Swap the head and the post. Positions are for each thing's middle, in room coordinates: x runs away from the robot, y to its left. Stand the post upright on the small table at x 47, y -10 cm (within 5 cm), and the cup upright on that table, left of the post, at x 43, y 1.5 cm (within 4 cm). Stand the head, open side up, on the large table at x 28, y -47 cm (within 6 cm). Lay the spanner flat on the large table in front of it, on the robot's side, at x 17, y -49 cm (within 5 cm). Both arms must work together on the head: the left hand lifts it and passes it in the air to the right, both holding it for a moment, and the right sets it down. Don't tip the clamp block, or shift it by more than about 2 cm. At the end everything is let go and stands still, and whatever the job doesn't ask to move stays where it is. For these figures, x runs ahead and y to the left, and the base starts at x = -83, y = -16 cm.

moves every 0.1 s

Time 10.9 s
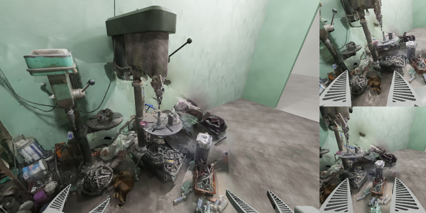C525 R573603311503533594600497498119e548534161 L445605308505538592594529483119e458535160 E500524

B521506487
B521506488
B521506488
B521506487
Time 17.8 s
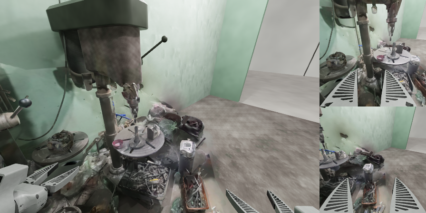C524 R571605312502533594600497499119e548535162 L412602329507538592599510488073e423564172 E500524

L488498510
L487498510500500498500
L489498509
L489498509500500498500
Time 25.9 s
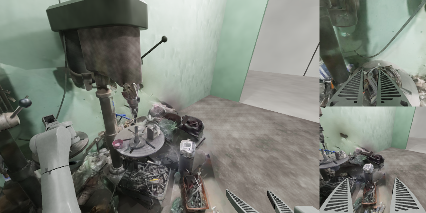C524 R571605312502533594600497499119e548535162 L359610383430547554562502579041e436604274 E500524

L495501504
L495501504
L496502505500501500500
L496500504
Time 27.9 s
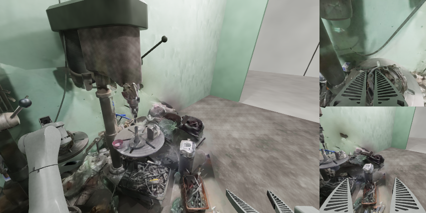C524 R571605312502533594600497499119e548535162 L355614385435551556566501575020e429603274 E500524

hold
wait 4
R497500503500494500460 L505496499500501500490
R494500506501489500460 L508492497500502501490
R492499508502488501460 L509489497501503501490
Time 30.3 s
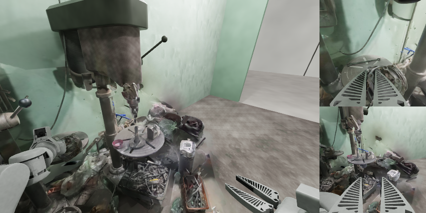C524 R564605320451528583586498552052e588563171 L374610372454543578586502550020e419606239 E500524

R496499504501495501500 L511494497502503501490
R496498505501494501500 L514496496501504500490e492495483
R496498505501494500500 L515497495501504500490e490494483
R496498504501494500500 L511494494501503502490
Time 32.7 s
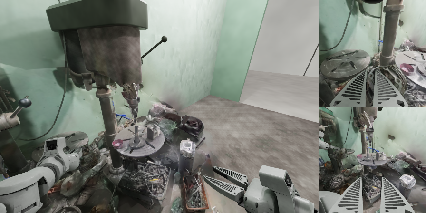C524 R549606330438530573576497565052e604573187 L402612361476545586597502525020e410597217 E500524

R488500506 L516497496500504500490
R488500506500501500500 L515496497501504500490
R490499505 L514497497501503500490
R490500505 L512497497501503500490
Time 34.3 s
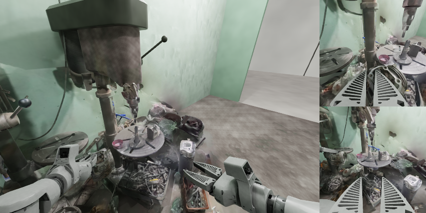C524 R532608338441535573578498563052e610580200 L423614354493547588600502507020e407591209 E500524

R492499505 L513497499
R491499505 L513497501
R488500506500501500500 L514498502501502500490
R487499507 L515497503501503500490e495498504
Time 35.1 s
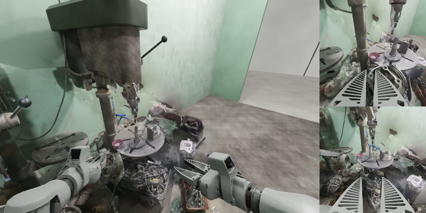C524 R524610342443537574579498562052e613586213 L433616354499548588600502500020e406591211 E500524

R488499506 L513497505501502500490
R487499508500501499500 L516499504500503500490
R487499509 L513498505500503500490
R487497509 L514498505
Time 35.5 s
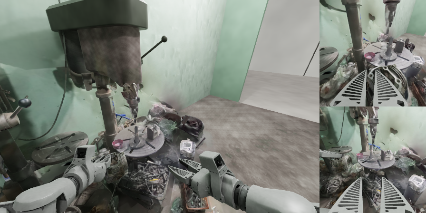C524 R518611344444538574579498561052e612590220 L439617355502549587600502497020e405592215 E500524

R492497507500500499500 L512498504501502500490
R493498507e500506521 L509498504501502500490e494498508
R490499508500501499500e498508522 L511498505500502500490
R488500509 L516498506500503500490
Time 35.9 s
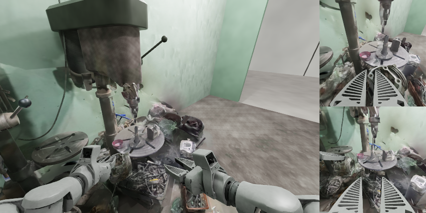C524 R514611345445539574580498560052e611593227 L443618356505550587600501493020e404592218 E500524

R489498510500501498500 L515498506
R489498510 L514499505501502500490
R492496509 L508497504e495498508
R492497508 L509497505501502500490
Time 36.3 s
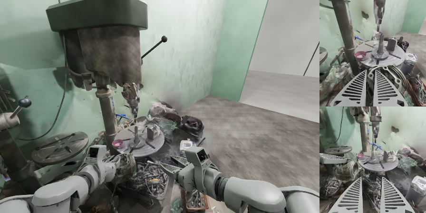C524 R509611348446540574580498560052e607598234 L448619357507550586600502491020e404593221 E500524

R490500508500501499500 L513497506501503500490
R489500509 L515498506500503500490
R488498510500501499500 L516498505
R489499510 L515498505500502500490
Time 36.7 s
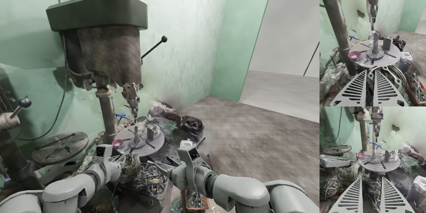C524 R504612350447542574581498559052e602602240 L454620359511551585599502487020e404594226 E500524

R492497508 L509497505
R492498507500501499500 L509497505501502500490e495498509
R490500507 L513499504e495498510
R488498508499501500500 L513498505501502500490
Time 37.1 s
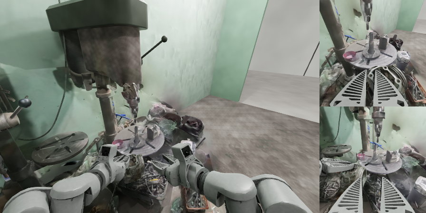C524 R501613352448543574581497558052e597605245 L457621359513552585599502484020e403594229 E500524

R490499508 L511497506501502500490
R490499507e495501517 L511496505501502499490
R492499507e499499517 L510497504
R495497508501501499500 L509498503500501500490
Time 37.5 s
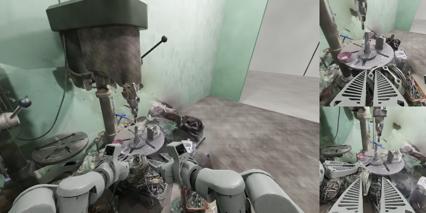C524 R497613354449544574582498557052e593606250 L462622361515552584598501481020e403595232 E500524

R495498506 L504496503
R494499504 L501496503e495497504
R495500504499500499500e496500512 L501497502e494495502
R495500505e497499513 L500496502
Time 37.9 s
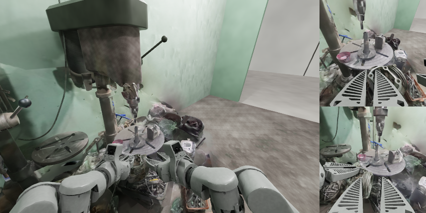C524 R494613355450545574582498557052e590607253 L462622361515553584598502481020e402595234 E500524

R496498505 L500495502
R496499504 L501496502
R496500503 L501496502
R496500503 L500495502
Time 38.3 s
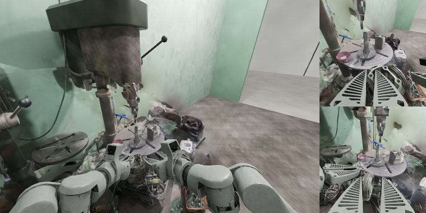C524 R492613356449545574582498557052e589607256 L463622361515553584598502481020e402594234 E500524

R497500504 L500495502
R497500504500501499500 L500495502
R497500504 L500495503
R495499503 L500495503
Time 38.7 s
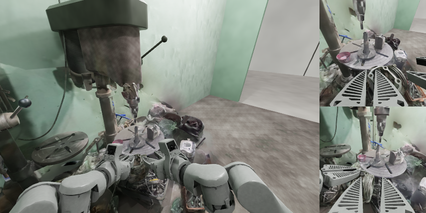C524 R491613357450545574582498557052e586608257 L463622361515553584598502481020e402594234 E500524

R495500503 L500496502
R496500503 L500496502
R498499503 L500496502
R500499503 L500496502
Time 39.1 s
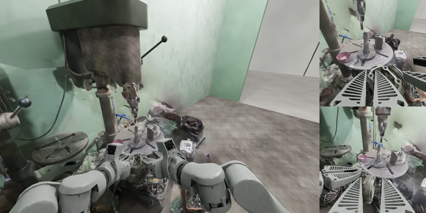C524 R489613358450545574582498557052e585608258 L463622361515552584598502481020e402594234 E500524

L500496502
L500496502
L500497501
L500498501
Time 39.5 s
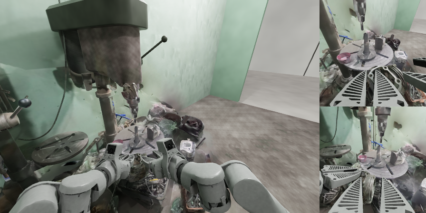C524 R489613358450545574582498557052e585608258 L462621361515552584598502481020e402594234 E500524

hold
hold
R496505503500501500500
R492509505501502501500
R489509507502502503500
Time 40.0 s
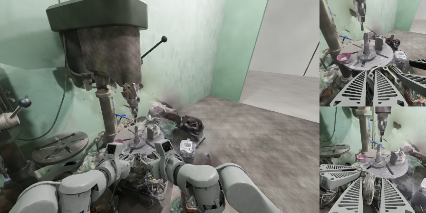C524 R487616360452544576583497555052e584608257 L462621362515552584598502481020e402594234 E500524

R488510506501502503500
R491511505
R492509505500501502500
R493506505e495502494
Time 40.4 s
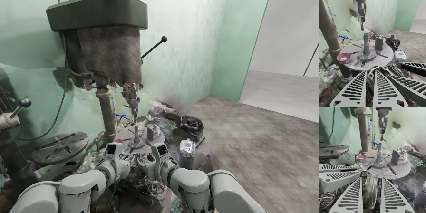C524 R484620362452542577584498554052e583609256 L462621362515552584598502481020e402594234 E500524

R495505505e495502495
R496504501
R498504501
R497504501
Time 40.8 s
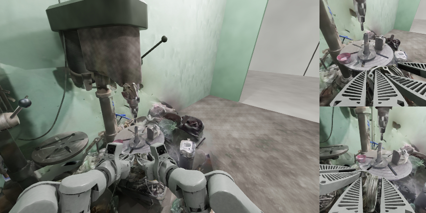C524 R483621364452542577584498553052e581609256 L462621362515552584598502481020e402594234 E500524

R497504502
R497504502
R497504502
R497504503
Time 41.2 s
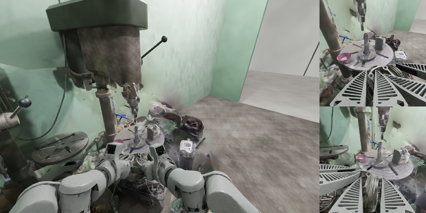C524 R482623365452542577584498553052e581609256 L462621362515552584598502481019e402594234 E500524

R498503502
R498501501500500501460
R498500500500500501460
R498501498499499501466 L500500500500500500484
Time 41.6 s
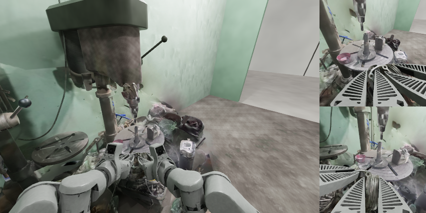C524 R482623366453542578585498553035e581609256 L463621362515552584598502481017e402594234 E500524

R498501498499499501466 L500500500500500500484
R497501498499499501466 L500500500500500500484
R497501497
R498501498
R498501498
R497501497
R497501497
R498501498
R498501498
R497501497
R497501497
R498501498
R498501498
R497501497
R497501497
R498501498 L500500500500500500524
R498501498 L500500500500500500524
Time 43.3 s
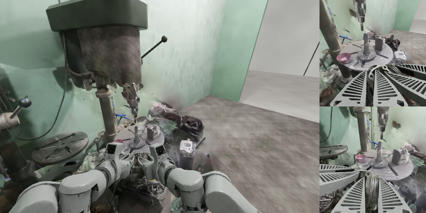C524 R482624365452542577585498553035e581609256 L463620362515551584598501481028e402594234 E500524

R497500497 L500500500500500500521
R498497499 L499503499
R498497499 L499503499
R498497500 L499502499
R498496500 L499502499
R498496499 L499498496
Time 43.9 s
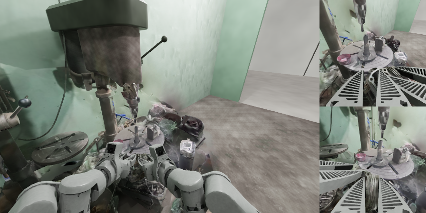C524 R482625365452543577584498554035e581609256 L463619362515551585598501481039e402594234 E500524

R498496499 L499493492
R498496500 L498492490
R498496500 L499496492
R498496500 L495497497500499500500
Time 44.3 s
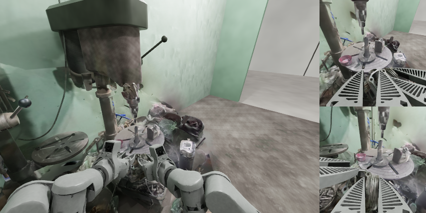C524 R482625365452543577584498554035e581609256 L462616360515551585598502482039e402594233 E500524

R498496500 L489497501501497500500
R498496500 L490498502501497500500
R498496500 L490500504501497500500
R499497500 L487501506501496500500
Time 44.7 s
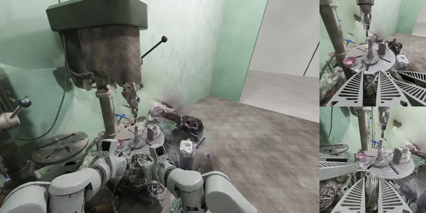C524 R482624365452543576584499554035e581609256 L458614361512549587599502485039e403594231 E500524

R499497500 L486504507500496500500
L486505508500496500500
L485503509501495500500
L486502508501496500500
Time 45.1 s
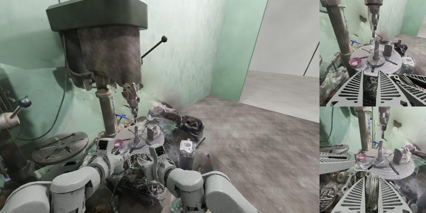C524 R481624365451542576584499554035e582609256 L453615364507547588600502491039e403595231 E500524

R505499502 L487504507500496500540
R509498504 L486504506499496500540
R511498505500499500490 L485503507499496500523
R510499504500498500490 L485503506499497500505
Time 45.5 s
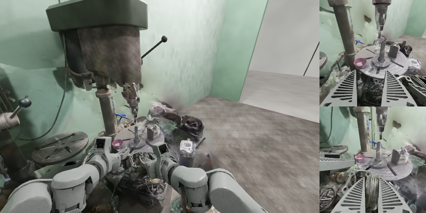C524 R484623366451542576584499555035e584608257 L448615366503547588600502496078e404596232 E500524

R511499505 L485504506499497500500e508507501
R511498505500498500490 L487505506499496500500e510508501
R511498504 L487505506499496500500
R508499504 L491504503
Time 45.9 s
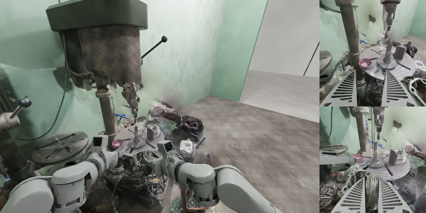C524 R488622368449542575582500557035e588607258 L444616369499548588600501500079e406597233 E500524

R507498504501499500490 L490504503499498500500
R508498504 L486504505499497501500
R512498506500499499490 L486505505499496501500
R510499504500498500490 L486504505499496500500e507506504
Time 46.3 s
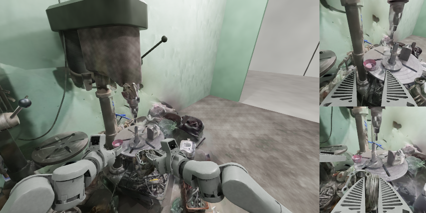C524 R492621370447542574581499558035e592605258 L439616370495548588600502505079e407598234 E500524

R511499505 L486505505499497500500
R512499506500499499490 L485504506499497500500
R512501505499498499490 L486504505498496500500
R509501504 L490504503498497500500
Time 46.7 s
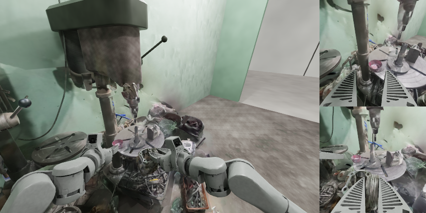C524 R495620371446542573580499560035e596603259 L434617373491549587600502510079e408599236 E500524

R510500506 L490503504499498500500
R510499505500499500490 L487504505499497501500
R512498506 L487504505499497500500
R512498507501499500490 L486504505499497500500
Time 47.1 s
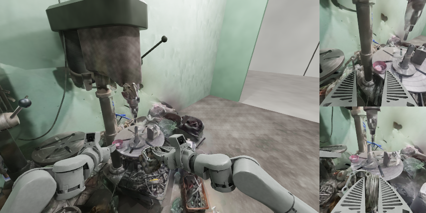C524 R499619373444542572579499562035e599601260 L430617374487549586599502513079e409600237 E500524

R511500505500498500490 L485505505499496500500e507505506
R513500506 L486504505499496500500e508506507
R513500506500499499490 L486504505499497500500
R509500504 L489503504
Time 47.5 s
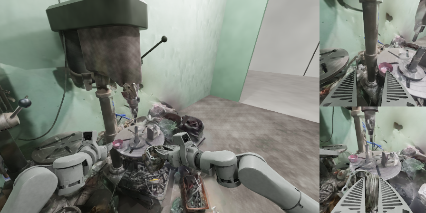C524 R503619375443542571577499563035e603599260 L425618376484549585598502518079e410601239 E500524

R509500505e503498499 L490504504499497501500
R510498506500499501490e504498499 L488504505498497501500
R512500505 L487504505498497500500
R513502505499499499490 L486504505499496500500
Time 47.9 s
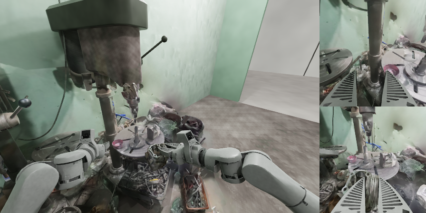C524 R506618377442542570576499565035e605598260 L420618378479550584597503522079e411601242 E500524

R512501505500498499490 L486505505499496500500
R512499506 L486504506499497500500
R513497508 L486503506499497500500
R510499506500500500490 L490502504e508505506
